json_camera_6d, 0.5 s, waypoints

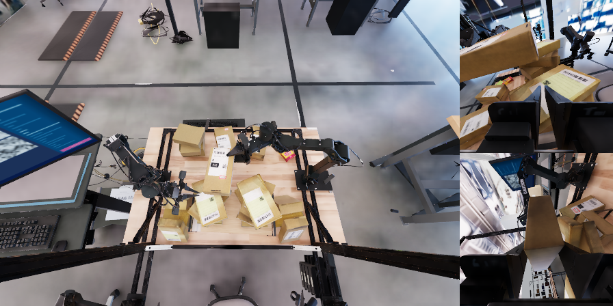R 0 19 738, -90 43 -11, 14 51 85, 43. L -142 178 733, 95 19 24, -14 97 -20, 5. Camera 1051, -1 -43 -90
{"right": {"position": [0.000, 0.019, 0.738], "rotation": [-0.418, -0.750, 0.513, 0.138, 0.505, 0.852], "gripper": 0.043}, "left": {"position": [-0.142, 0.178, 0.733], "rotation": [0.273, -0.158, -0.949, -0.138, 0.970, -0.201], "gripper": 0.005}}

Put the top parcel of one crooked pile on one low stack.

{"right": {"position": [0.057, -0.049, 0.755], "rotation": [-0.266, -0.862, 0.432, 0.034, 0.439, 0.898], "gripper": 0.025}, "left": {"position": [-0.105, 0.094, 0.695], "rotation": [0.337, 0.673, -0.658, 0.048, 0.686, 0.726], "gripper": 0.074}}
